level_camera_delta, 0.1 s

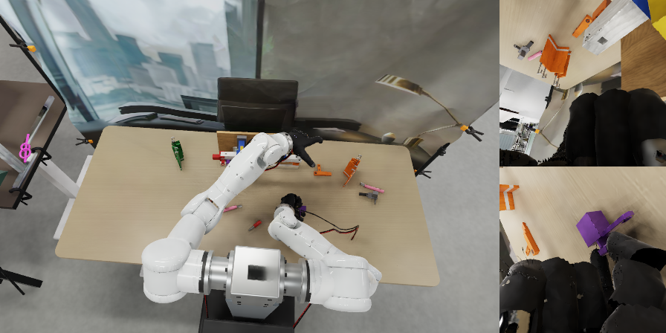R 234 1248 507, 49 87 -6, -11 0 -99, 10, tips -15 -142 199, -12 -155 192, -21 -125 110, -6 -125 109, 8 -117 98. L 250 989 633, 54 79 -30, 41 6 91, 93, tips -69 79 201, -51 215 202, -19 123 108, -9 124 93, 8 116 92. Camera 1262, 2 86 50, 100 -2 0

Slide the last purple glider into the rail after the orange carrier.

R499503500500500500490t500500500i500500500r500500500l500500500 L500500500500500500501i501499500l500500500
